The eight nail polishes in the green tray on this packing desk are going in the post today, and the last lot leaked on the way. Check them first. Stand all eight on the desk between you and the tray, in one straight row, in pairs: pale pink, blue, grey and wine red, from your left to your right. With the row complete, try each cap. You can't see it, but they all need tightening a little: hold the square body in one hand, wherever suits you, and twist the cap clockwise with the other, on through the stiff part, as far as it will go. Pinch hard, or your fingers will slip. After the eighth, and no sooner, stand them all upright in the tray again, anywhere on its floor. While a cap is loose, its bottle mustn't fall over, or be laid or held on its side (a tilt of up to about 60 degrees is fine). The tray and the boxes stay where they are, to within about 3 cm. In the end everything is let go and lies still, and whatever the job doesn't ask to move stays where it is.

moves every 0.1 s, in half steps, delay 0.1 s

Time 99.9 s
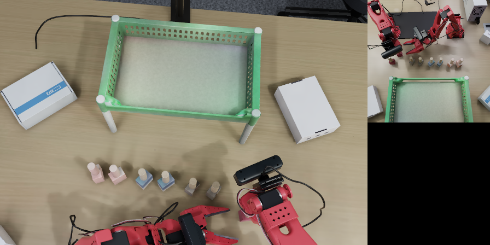C570 R533696274501600500558500418014 L527701272589533532468493594053

R499512496 L549506508500502497500
R499504498 L560510507
R499504496 L546502498500504497489
R499504496 L528496491502506496489
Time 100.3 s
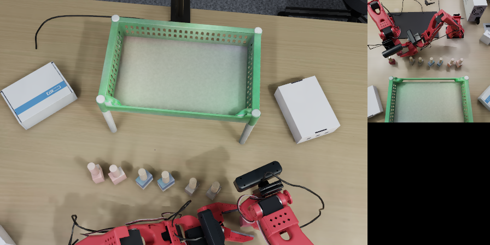C570 R533697273500600501560501420014 L537703273589533530470493595050

R500504497 L512498493500502497460
R500502497 L504498499499500498460
R499502496 L501498502499500498469
R501502494 L501496504500498497478
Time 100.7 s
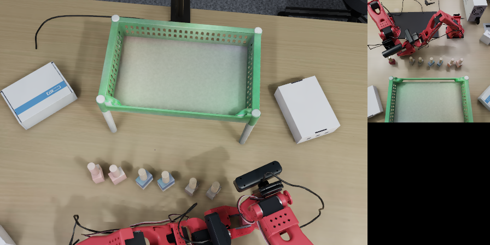C570 R532697273500600503560502420014 L538704271590533528473493596023

R502502496 L501496502500500497478
R502502496 L500498503499500498478
L501496504
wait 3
R500502500500518500490
R501504502500536500490
R503504500499556498490
R504504499499572498490
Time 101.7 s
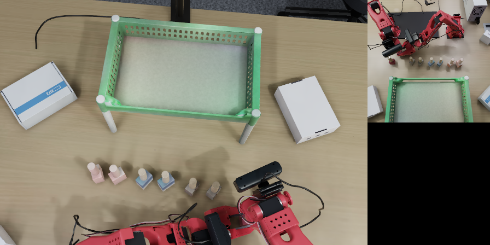C570 R533697273500600503545503411014 L538704271590533528473493596023

R504504499497576500490
R502504499499576498490
R503506498497576500490
R502506499499574498490
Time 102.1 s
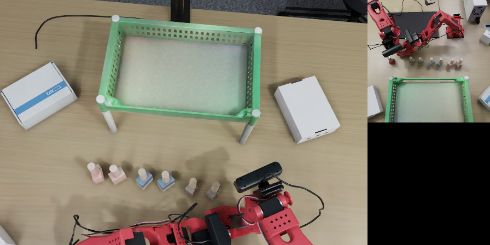C570 R534697274500600503488503401014 L538704271590533528473493596023

R500500500500500500490
R500500500500500500490
R500500500500524500490
R500498500500510500490
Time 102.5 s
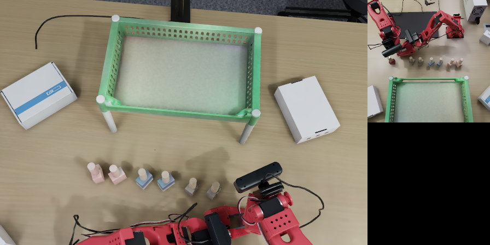C570 R534697274500600503469503405014 L538704271590533528472493596023

hold
hold
R501498502500536500490
R503498500500568500490
R500500500500542500490 L500502500500500500532
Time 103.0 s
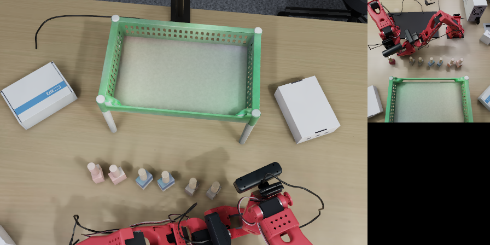C570 R535697274501600503452503413015 L538704271590533528473493596023

R500498503500512500490 L500500500500500500532
L500500500500500500527
L500502500500500500508
hold
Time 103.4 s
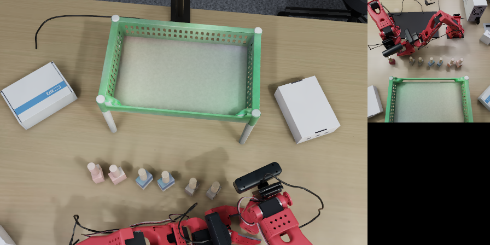C570 R535697274501600503442503419014 L539703271590532528472493596053

hold
hold
hold
L474496505500496500500
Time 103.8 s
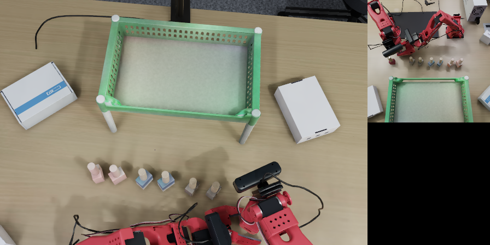C570 R535697274501600502441502419014 L539703271590532528472493596053

L447490512501492502500
R500488503501498502490 L438486504501492502500
R499476506500494500490 L441484492
R496480525503460500490 L465492494
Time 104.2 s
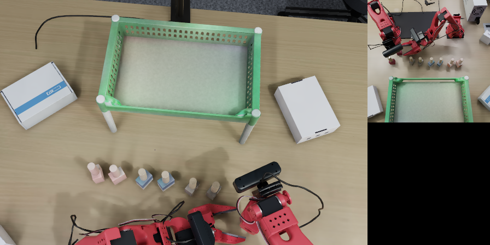C570 R535696273502600499442501419014 L529702272589533532468493595053

R490484547505428504490 L492496499
R491490552505424504490 L500496500
R490490553508422504490 L500496500
R490498550508426504490 L526494495500504497500
